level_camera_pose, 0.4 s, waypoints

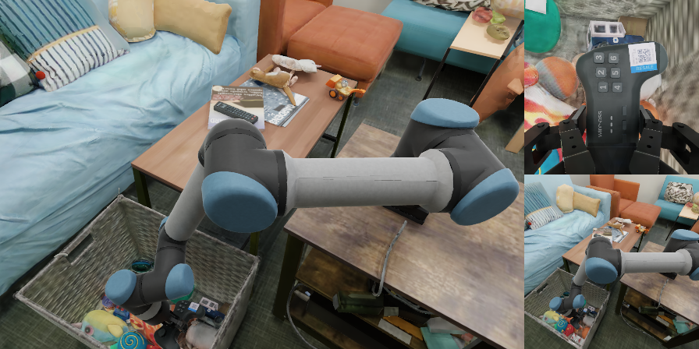R -186 1033 366, 33 94 4, 86 -29 -43, 53. Camera 725, 5 71 70, 100 -7 0
R453758342533594504586471457053

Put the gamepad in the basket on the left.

R453770340533594503586472457014
